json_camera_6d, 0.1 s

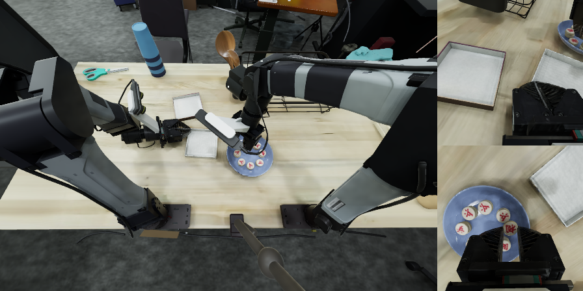R 70 -4 518, -17 60 78, -74 -60 30, 24. L -120 -65 567, 90 -16 42, 36 80 -48, 0. Camera 525, 2 -40 -92
{"right": {"position": [0.070, -0.004, 0.518], "rotation": [-0.654, 0.526, -0.544, -0.737, -0.604, 0.304], "gripper": 0.024}, "left": {"position": [-0.120, -0.065, 0.567], "rotation": [0.256, -0.580, -0.774, 0.364, 0.799, -0.479], "gripper": 0.000}}

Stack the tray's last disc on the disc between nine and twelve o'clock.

{"right": {"position": [0.081, -0.011, 0.526], "rotation": [-0.547, 0.621, -0.561, -0.825, -0.515, 0.233], "gripper": 0.016}, "left": {"position": [-0.121, -0.059, 0.570], "rotation": [0.272, -0.597, -0.755, 0.366, 0.790, -0.493], "gripper": 0.000}}
